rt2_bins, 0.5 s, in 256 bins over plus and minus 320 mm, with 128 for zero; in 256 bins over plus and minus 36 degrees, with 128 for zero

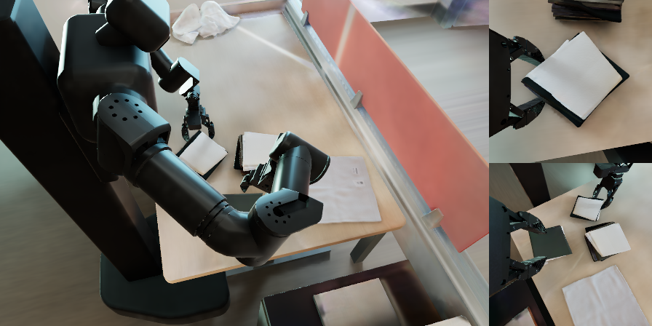R 293 -135 198, -14 27 -95, 79 -55 -27, 60. L 164 288 13, -2 -13 -99, -99 15 0, 81. Camera 116 -663 1122, 15 57 -81, 97 -25 0

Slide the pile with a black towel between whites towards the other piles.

0 128 128 128 128 128 128 109 128 128 128 128 128 128 59
